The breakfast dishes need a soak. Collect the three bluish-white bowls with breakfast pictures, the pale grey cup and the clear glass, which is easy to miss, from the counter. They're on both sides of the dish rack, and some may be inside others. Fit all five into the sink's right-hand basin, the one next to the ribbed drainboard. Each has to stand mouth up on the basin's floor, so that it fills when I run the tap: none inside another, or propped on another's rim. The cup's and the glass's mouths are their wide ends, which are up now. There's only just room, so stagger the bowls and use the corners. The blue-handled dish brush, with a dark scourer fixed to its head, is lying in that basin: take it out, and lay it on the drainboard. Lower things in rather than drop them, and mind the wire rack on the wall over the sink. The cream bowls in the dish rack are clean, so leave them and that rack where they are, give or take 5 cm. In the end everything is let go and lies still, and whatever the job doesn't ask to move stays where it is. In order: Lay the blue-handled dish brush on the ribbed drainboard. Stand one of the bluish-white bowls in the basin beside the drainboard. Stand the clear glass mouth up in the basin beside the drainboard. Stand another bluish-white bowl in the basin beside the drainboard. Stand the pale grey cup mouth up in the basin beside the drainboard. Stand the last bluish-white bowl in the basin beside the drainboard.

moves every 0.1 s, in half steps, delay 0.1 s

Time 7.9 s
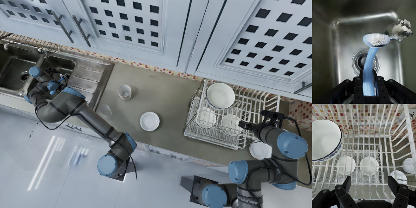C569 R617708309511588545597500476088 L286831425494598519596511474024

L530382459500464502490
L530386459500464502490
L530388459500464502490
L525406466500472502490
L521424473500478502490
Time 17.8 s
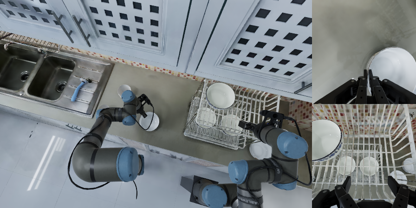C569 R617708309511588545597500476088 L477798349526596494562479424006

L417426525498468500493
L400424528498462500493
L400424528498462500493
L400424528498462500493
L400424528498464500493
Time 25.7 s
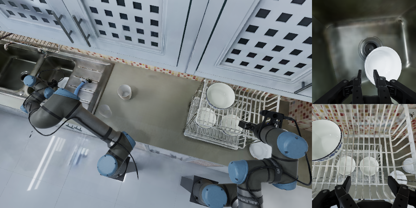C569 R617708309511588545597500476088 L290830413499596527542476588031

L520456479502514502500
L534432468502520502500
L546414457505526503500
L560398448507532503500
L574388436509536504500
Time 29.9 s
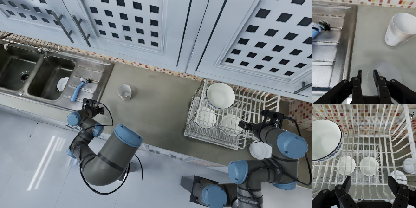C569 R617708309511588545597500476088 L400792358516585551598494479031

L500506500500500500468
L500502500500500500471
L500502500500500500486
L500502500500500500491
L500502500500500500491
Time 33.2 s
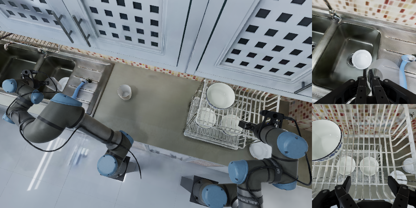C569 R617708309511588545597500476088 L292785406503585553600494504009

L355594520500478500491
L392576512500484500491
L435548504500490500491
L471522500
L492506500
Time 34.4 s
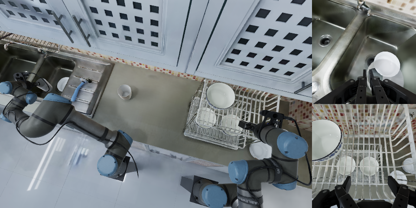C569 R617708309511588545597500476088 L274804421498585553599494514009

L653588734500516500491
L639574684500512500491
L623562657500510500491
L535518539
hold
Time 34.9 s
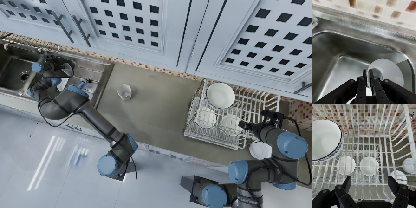C569 R617708309511588545597500476088 L300818458502585553600494505009

hold
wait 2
L498510502
L499522506
L498532509
L500530508
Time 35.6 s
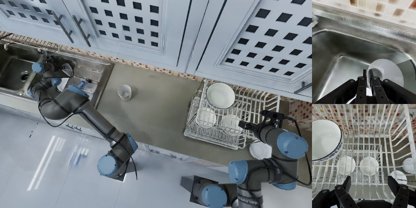C569 R617708309511588545597500476088 L299821459502585553600494505009

L503528505
L509528504
L513530503
L515534501
L508522500
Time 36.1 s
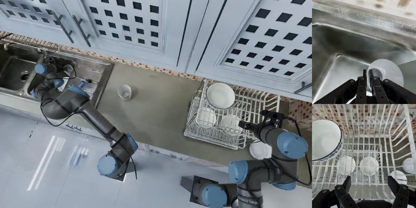C569 R617708309511588545597500476088 L301828459502585553600494505009

L504522499
L502526500
L500526500
L500518500
L500510502
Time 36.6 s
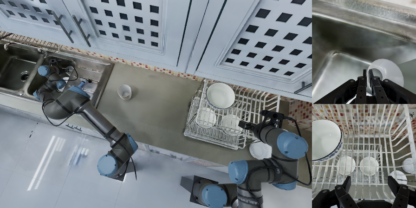C569 R617708309511588545597500476088 L301833459502585553600494505009

L500510500
L500510500
L500506500500502502515
L500504500500502500515
L500500500500502500515
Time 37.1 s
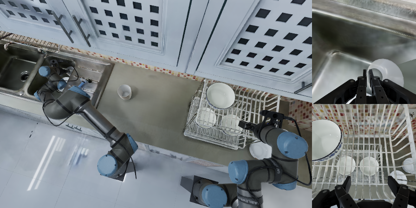C569 R617708309511588545597500476088 L301834459502585553600495505019

L502502500500500500505
L499474494
L497446488
L497416460496490499500
L495410433494478499500
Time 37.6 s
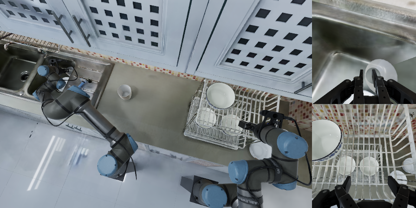C569 R617708309511588545597500476088 L301827457502585552600494506024

L496412409490468500500
L497416402488464501500
L498420398486462501500
L498420398488462501500
L498420400488462501500
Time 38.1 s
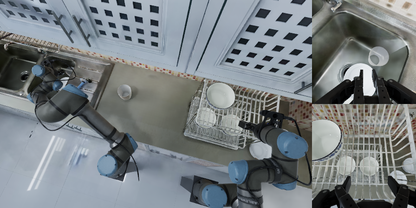C569 R617708309511588545597500476088 L301810434488590542594496534024

L498420398487462499500
L498422398485462499505
L497422396487462499505
L500424398488462501506
L499422396488462501500
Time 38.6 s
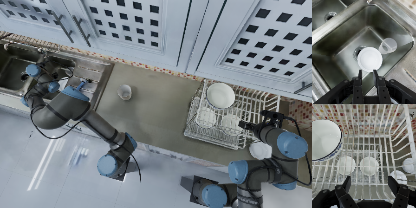C569 R617708309511588545597500476088 L300793411478594527579500561029

L500424400486464501500
L500424400485464499500
L500438418490470500500
L501450432492474500500
L500472465496488501500
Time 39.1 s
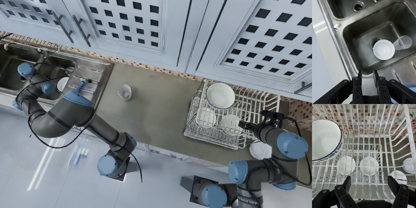C569 R617708309511588545597500476088 L300778390473596512561507579030

L500486484
hold
hold
hold
hold
hold
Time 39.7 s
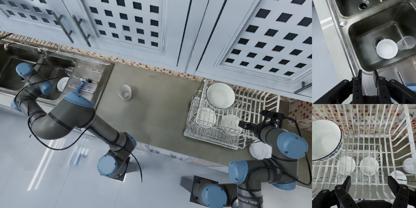C569 R617708309511588545597500476088 L300776388473596510559508580030

hold
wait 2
R519486492505504503467
R538470485512508508467
R567448477522512507460
R581436476530512506465
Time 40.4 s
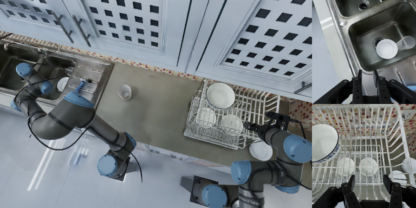C569 R623703307510586550596505472055 L300776388473596510559508580030

R592430473535510500477
R593428475536510498485
R591432478538508496500
R591434478538510496500
R591436478536508496500
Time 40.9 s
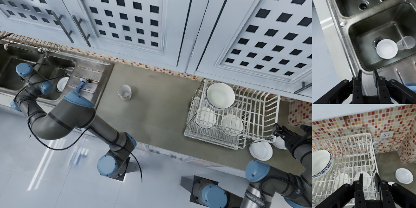C569 R644687302516567572594513468032 L300776388473596510559508580030

R589436478534508497500
R574446483530506495500
R556456485524506497500
R529478493512504497500
R514494497
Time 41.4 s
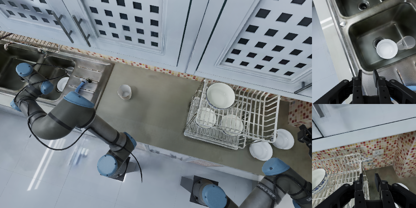C569 R660676298522550584592518466032 L300776388473596510559508580030

hold
hold
hold
R517530504497504505500
R566616510489516513500
R619740502475532526500
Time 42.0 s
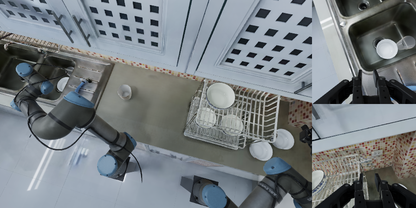C569 R663682299523552582591519462032 L300776388473596510559508580030

R594694498480524521500
R592746471475530526500
R585808432468540532500
R570774435472536529500
R533756409471536527500
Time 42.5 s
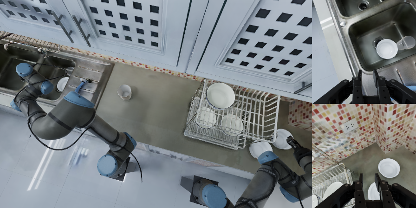C569 R686746290528575560570526434032 L300776388473596510559508580030

R505754384471536525500
R500722398474530522500
R484652411481522516500
R484598438488516511500
R484582448490512510500
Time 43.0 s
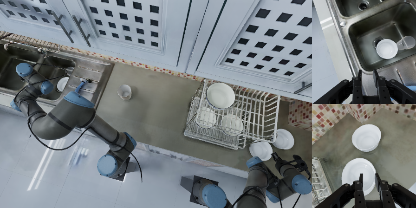C569 R685788270526588540551522417032 L300776388473596510559508580030

R495520487
hold
hold
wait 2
R507508505
R515516511498502498500
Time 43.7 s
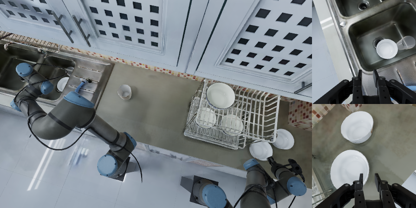C569 R684790268526588539550522416032 L300776388473596510559508580030

R520520516
R520522518
R520520518
R518518516
R509522512
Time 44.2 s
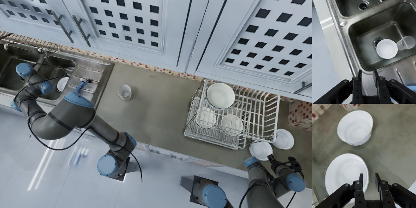C569 R689795271527589538550521416032 L300776388473596510559508580030

R505528511
R500532510
R499524506
R499518504
R499514504
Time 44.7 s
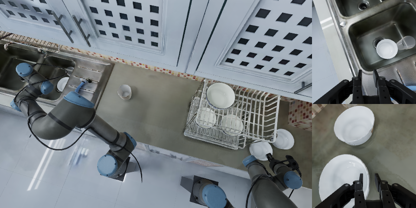C569 R690801273527589538550521416032 L300776388473596510559508580030

R499512504500500500468
R498506502500500500468
R498502500500500500469
R498502500500500500485
R498502500500500500495
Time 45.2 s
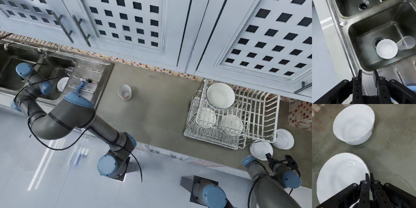C569 R689802274527588538550521416005 L300776388473596510559508580030

R500502500500500500495
R500474500498500500495
R500448500
R500426502
R502432502
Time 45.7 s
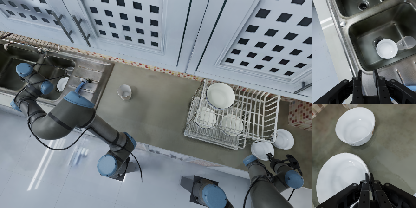C569 R689795274526589537549520416005 L300776388473596510559508580030

R502456502
R502480502
hold
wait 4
R499482486502490500495
R495468470502480500495
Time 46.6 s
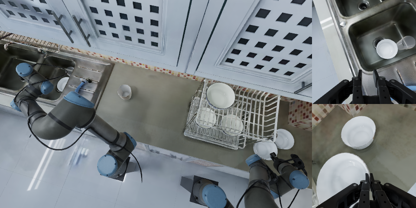C569 R689789273526589538551521416005 L300776388473596510559508580030

R490448447502468500495
R487438439500462500495
R485430432500458500495
R485430432500458500495
R483430434502458500495
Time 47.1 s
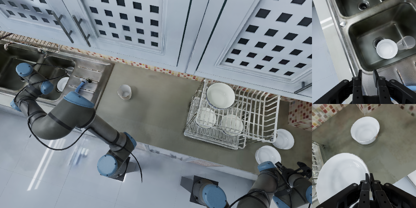C569 R686776260514589544573521435005 L300776388473596510559508580030

R480428437502458500495
R462420449502458502495
R448414458500458500495
R427410486500462500495
R416414502500468500495
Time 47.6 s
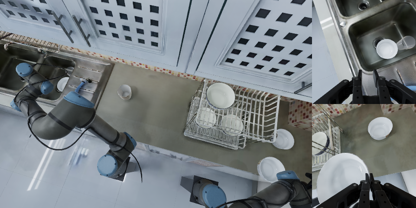C569 R676757249498588547590522463005 L300776388473596510559508580030

R405418525500476500495
R405424532500480500495
R404426538500482500495
R404426538500482500495
R402424538502482500495
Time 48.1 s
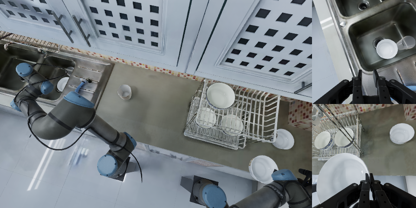C569 R654740256490588546595522479005 L300776388473596510559508580030

R402426538502482500495
R403426536500482500495
R404426538500482500495
R403426536500482500495
R402426538500482500495
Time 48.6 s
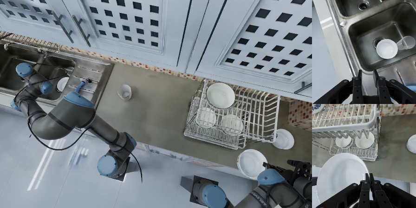C569 R632723264483588544597522493005 L300776388473596510559508580030

R402426536500482500495
R402426536500482500495
R403426536500482500495
R402426536500482500495
R402426536500482500495
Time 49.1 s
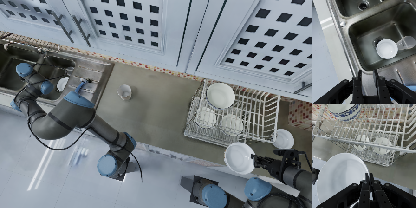C569 R609705273477588541597522507005 L300776388473596510559508580030

R402426536500482500495
R403426536500482500495
R403428536500482500495
R403428536500482500495
R402426536500482500495
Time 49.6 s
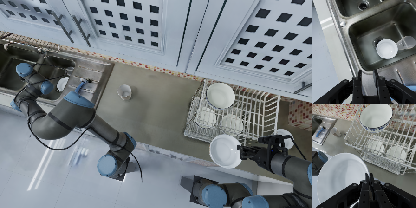C569 R587689281472588538595522521005 L300776388473596510559508580030

R402426536500482500495
R402428536500482500495
R404430538498482498495
R404430538498482498495
R421442530500484500495
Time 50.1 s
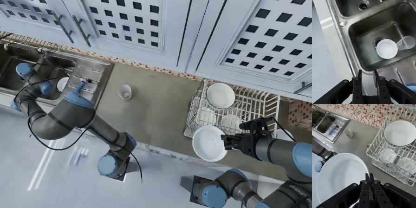C569 R564672290467588533591521534005 L300776388473596510559508580030

R437454522500488500495
R468476511500494500495
R485490507
hold
hold
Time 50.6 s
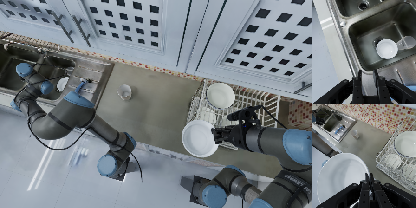C569 R556666293465588532589522539005 L300776388473596510559508580030

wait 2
R495506505
R482520522498506498495
R461540546495512497495
R440564569491518498495
R422588583491522496495
R408614592491528496495
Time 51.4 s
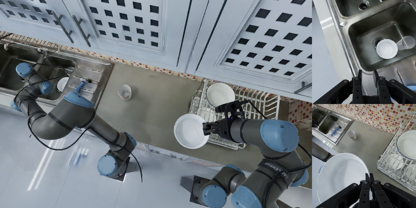C569 R547676304469590531593522529005 L300776388473596510559508580030

R394638593490532494495
R384658587490536494495
R382676576492538493495
R384690561496538493495
R393702544499540494495
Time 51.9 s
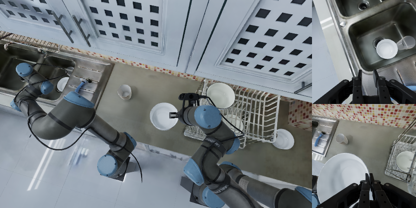C569 R521713323483593532598518500005 L300776388473596510559508580030

R404706528501540496495
R418706510503540497495
R434698496505538497495
R451688482508538498495
R468672474508536500495
